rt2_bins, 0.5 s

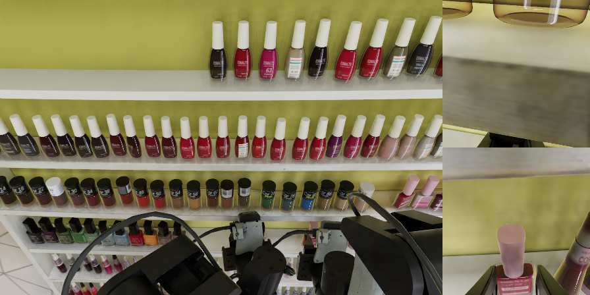R 463 -212 -88, 96 -5 -26, -5 -100 1, 29. L 487 -42 -75, 98 17 -13, 18 -98 4, 19. Camera 66 -16 503, 77 3 -63, 2 -100 -1

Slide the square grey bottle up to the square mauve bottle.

0 101 118 151 125 133 152 175 119 170 128 131 115 113 237
